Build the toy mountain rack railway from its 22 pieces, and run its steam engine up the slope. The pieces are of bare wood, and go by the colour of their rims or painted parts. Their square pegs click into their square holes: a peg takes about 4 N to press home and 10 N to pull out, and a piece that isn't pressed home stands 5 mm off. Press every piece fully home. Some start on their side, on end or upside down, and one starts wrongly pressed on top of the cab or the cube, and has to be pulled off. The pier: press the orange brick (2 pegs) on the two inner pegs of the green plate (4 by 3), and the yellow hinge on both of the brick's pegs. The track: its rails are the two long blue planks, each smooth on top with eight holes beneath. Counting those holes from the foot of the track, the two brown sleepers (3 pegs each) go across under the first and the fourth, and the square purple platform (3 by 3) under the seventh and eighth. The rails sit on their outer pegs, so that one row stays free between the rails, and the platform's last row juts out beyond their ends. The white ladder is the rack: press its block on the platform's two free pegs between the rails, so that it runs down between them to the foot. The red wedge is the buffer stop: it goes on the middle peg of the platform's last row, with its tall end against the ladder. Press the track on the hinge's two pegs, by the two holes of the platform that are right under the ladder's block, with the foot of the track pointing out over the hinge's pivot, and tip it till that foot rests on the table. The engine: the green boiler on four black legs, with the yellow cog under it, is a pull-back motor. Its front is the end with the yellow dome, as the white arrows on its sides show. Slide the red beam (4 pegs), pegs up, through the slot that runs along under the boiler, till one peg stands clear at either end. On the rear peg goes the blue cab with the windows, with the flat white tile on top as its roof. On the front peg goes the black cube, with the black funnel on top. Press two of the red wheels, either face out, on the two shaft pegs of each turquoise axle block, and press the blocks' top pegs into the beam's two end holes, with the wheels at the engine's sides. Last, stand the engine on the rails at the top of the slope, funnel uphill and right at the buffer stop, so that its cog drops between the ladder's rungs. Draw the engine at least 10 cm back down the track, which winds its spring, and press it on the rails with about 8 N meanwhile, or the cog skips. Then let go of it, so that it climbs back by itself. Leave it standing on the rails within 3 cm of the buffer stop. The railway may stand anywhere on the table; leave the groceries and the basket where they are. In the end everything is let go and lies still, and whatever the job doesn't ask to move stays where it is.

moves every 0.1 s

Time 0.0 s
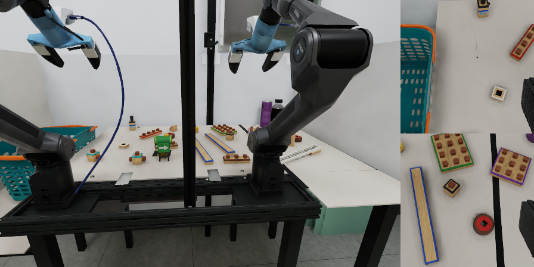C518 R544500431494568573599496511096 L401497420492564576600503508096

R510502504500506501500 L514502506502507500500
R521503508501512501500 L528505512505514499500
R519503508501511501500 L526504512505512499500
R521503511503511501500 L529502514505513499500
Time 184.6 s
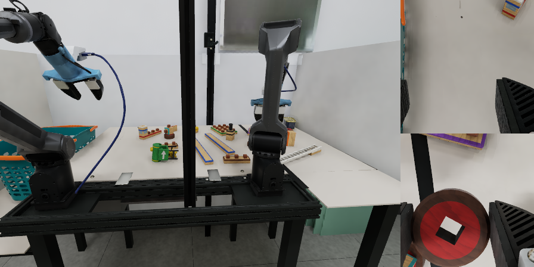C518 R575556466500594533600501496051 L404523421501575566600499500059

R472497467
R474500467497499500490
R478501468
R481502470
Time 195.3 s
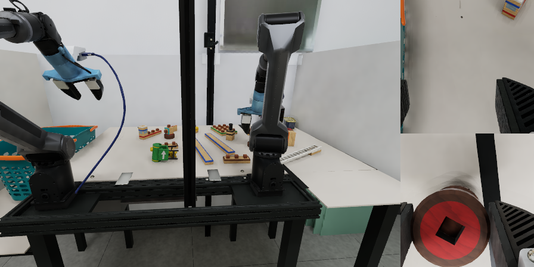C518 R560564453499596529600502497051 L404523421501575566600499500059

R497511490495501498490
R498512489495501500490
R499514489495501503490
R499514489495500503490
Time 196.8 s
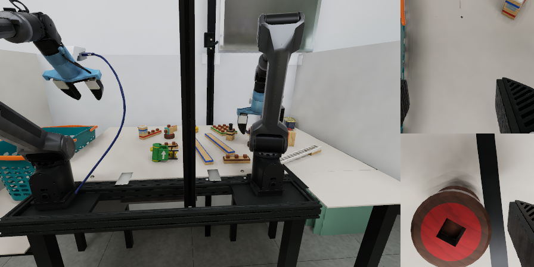C518 R559564453500596528600501497079 L404523421501575566600499500059

R501499500
hold
hold
hold
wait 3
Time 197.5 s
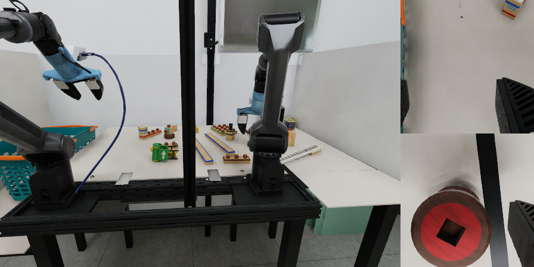C518 R559564453500596528600501496079 L404523421501575566600499500059

R500490500
R500480500
R510474509501503499500
R521471519503506499500
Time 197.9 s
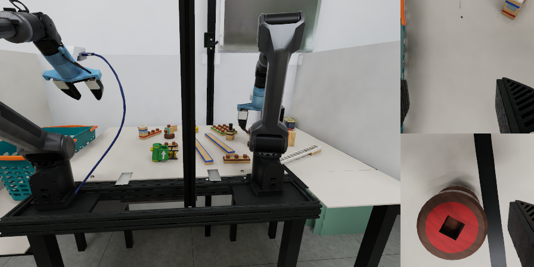C518 R561559454500596528600502494079 L404523421501575566600499500059

R530479526503508499500
R534489528502508499500
R531497526500507499500
R531499526500507500500
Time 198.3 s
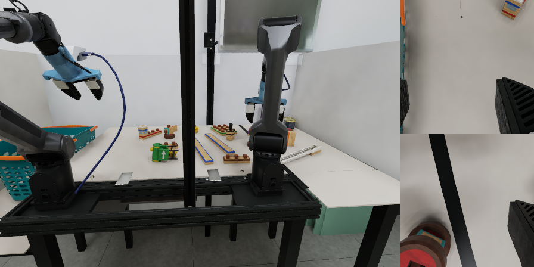C518 R571555463503595530599501485079 L404523421501575566600499500059

R532500527501506500500
R531500526501506499500
R531501527501506499500
R532501528501505499500
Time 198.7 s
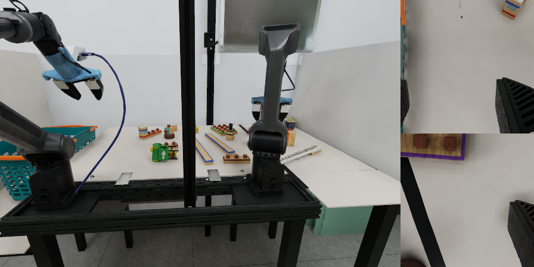C518 R580556471506595531598501478079 L404523421501575566600499500059

R531502526501505500500
R532503526502505499500
R533503526502505499500
R531503525502504499500
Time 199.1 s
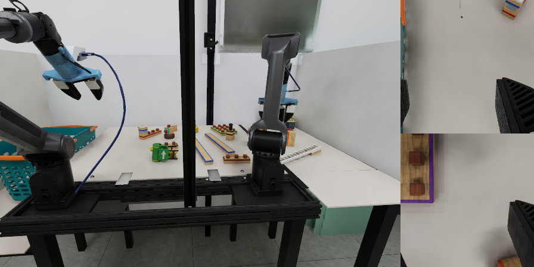C518 R592558482508595532596501472079 L404523421501575566600499500059

R532503526502504499500
R532504526503504499500
R531505525503504499500
R531506525503504499500
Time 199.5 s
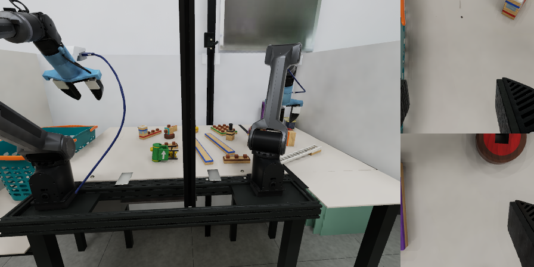C518 R603560490511594533594501467079 L404523421501575566600499500059

R531506525503503499500
R529506523503503499500
R520504515502502499500
R515504512
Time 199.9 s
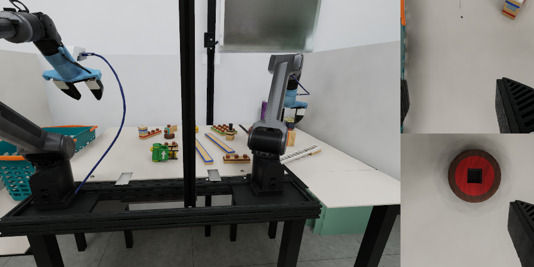C518 R612563497513593535593500464079 L404523421501575566600499500059

R513505511502501500500
R513505511
R511504510502501499500
R509502509
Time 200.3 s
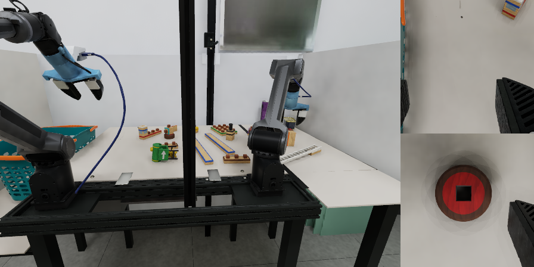C518 R615566499514593535593501462079 L404523421501575566600499500059

R507501508
R508500507502501499500
R508501506
R508501506
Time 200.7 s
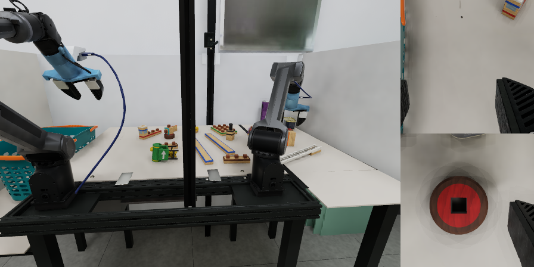C518 R617567501514592536592501462079 L404523421501575566600499500059

R507500506
R504499504
R502498502
R501497501
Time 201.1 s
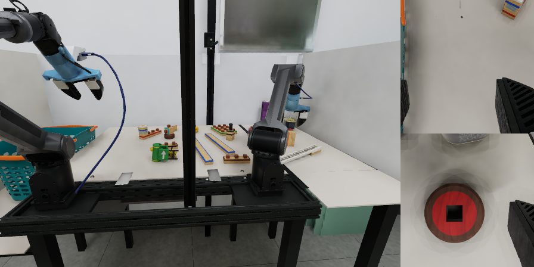C518 R619568502515592536592501461079 L404523421501575566600499500059

R501497501
R501497501
R501497501
R501497501
R500498501
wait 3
R500507500
R499513500
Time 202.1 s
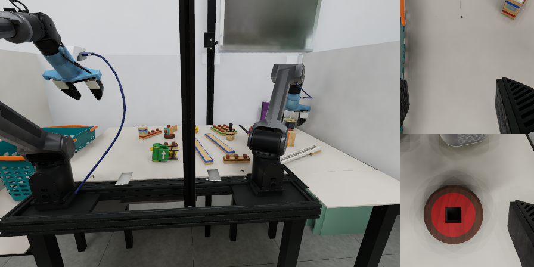C518 R619568502515592537592500461079 L404523421501575566600499500059

R499517500
R499515500
R500514501
R500514501
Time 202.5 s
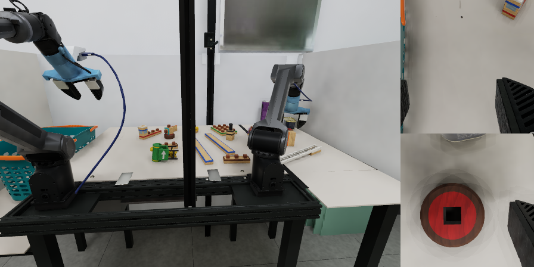C518 R619571502515592537592501461079 L404523421501575566600499500059

R499515501
R499516501
R499515501
R499515501
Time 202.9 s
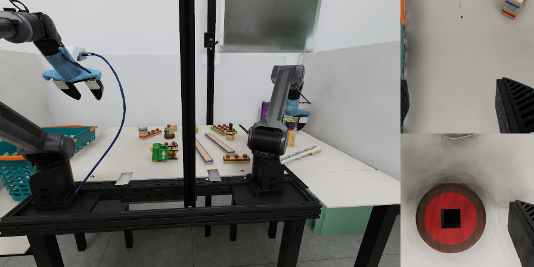C518 R619574502515592537592501460079 L404523421501575566600499500059

R498512501
R498509500
R498507500
R498506500
